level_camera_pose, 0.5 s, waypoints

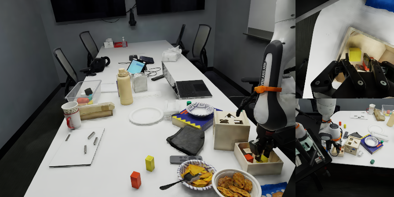R 414 588 633, -1 100 0, -94 -1 -34, 43. Camera 625, -4 42 91, 100 8 0
R603647408499600500406499466043

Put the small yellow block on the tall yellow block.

R604647408500600500406500465039
